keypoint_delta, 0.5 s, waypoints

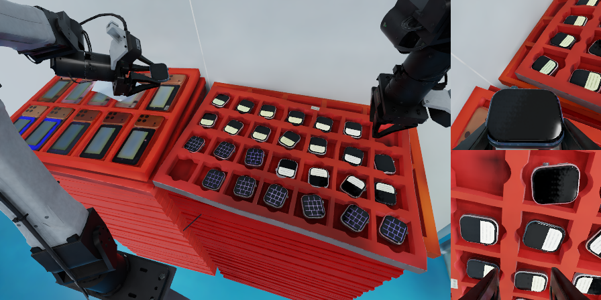R 262 394 349, -8 99 13, -22 11 -97, 39. L -221 316 507, 77 52 37, 21 34 -92, 49. Camera 465, -11 77 62, 99 14 0

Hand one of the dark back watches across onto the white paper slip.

R546544479528510469507496465 L370501562504485515496505496
